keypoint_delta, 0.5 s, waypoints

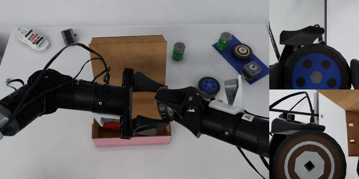R 62 434 207, -79 35 50, 39 92 -2, 87. L 42 436 210, 97 26 -1, 1 0 100, 70. Camera 706, -2 87 49, 100 2 0

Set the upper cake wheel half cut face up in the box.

R501499500501493502504501505 L500500500499499459500500541
